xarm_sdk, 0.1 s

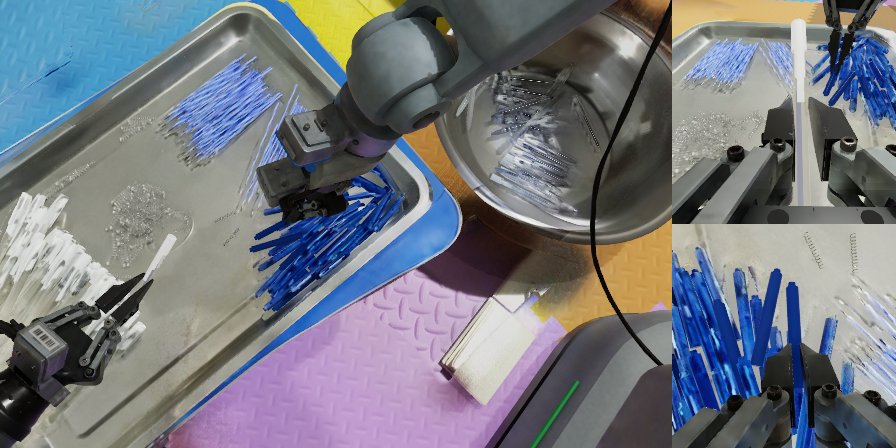R 487 14 26, 18 42 -89, 92 -39 0, 6. L 550 188 102, 0 -96 -28, -100 0 -1, 11. Camera 324 125 734, 15 -20 -97, -78 -63 1
right.set_servo_cartesian([487.3, 14.3, 26.3, 179.9, -27.0, 66.8])
right.set_gripper_position(53)
left.set_servo_cartesian([549.7, 187.8, 102.3, -178.3, -73.6, -91.9])
left.set_gripper_position(90)

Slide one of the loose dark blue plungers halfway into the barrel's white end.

right.set_servo_cartesian([488.1, 12.5, 25.3, 179.8, -26.9, 66.4])
right.set_gripper_position(0)
left.set_servo_cartesian([548.7, 187.4, 101.6, -179.2, -73.6, -91.0])
left.set_gripper_position(0)
